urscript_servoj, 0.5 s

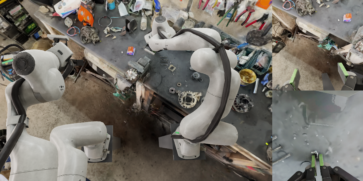R joints -12 49 31 -92 -31 132 -119, 661 -132 14, -2 0 -100, 46 89 -1, 10. L joints 5 -63 5 -160 0 127 11, 354 354 401, 50 -1 -87, -2 -100 0, 87. Camera -45 32 1088, 33 0 -94, -3 -100 -1
servoj([-0.2010, 0.8621, 0.5401, -1.6077, -0.5469, 2.2980, -2.0814]) # right
rq_move(225) # right
servoj([0.0877, -1.0955, 0.0890, -2.7951, -0.0032, 2.2169, 0.1907]) # left
rq_move(1) # left

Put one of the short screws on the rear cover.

servoj([-0.2035, 0.8452, 0.5447, -1.6148, -0.5458, 2.2940, -2.0803]) # right
rq_move(255) # right
rq_move(0) # left
